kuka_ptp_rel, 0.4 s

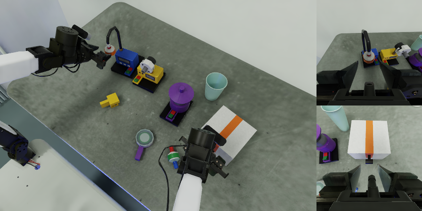R joints 18 83 55 -28 14 22, 366 -232 103, 56 -7 -82, -14 -99 -1, 47. L joints -2 84 58 -7 0 0, 445 287 173, 81 -3 -58, -3 -100 0, 64. Camera 80 -241 821, 40 29 -87, 59 -81 0

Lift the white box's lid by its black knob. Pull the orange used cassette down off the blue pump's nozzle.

R: PTP_REL {A1 -0.27, A2 1.82, A3 0.26, A4 1.66, A5 -0.08, A6 -0.25}
R: GRIP(45.8)
L: PTP_REL {A1 -0.09, A2 2.01, A3 1.14, A4 0.91, A5 -0.08, A6 -0.05}
